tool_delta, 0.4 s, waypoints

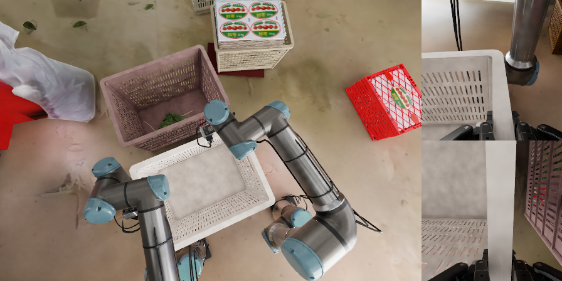R 90 813 216, 21 98 7, -39 2 92, 27. L -231 809 -154, 29 73 -62, -92 3 -38, 27. Camera 1186, 2 98 21, 100 -2 0

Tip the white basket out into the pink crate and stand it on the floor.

R508504535505498499473 L476501519501505500474
